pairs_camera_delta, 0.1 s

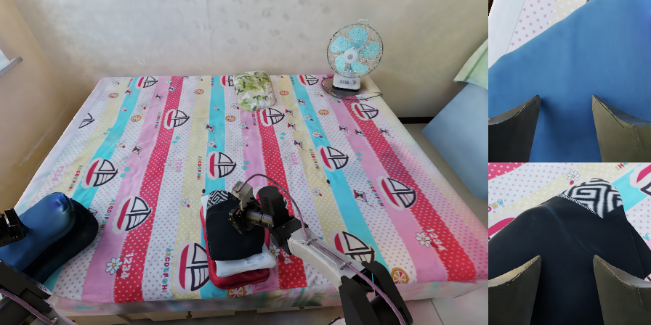R -31 175 816, -76 -10 64, 54 -64 55, 58. L -756 230 795, -30 -11 95, 93 -28 26, 58. Camera 894, -1 -68 -73

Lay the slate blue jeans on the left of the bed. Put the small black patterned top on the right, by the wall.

R: position x=+7 y=+29 z=+19 rotation rx=-4.4 ry=+2.3 rz=-0.7 grip=-40 | L: position x=+13 y=+24 z=+23 rotation rx=-3.4 ry=+2.2 rz=-1.7 grip=-40
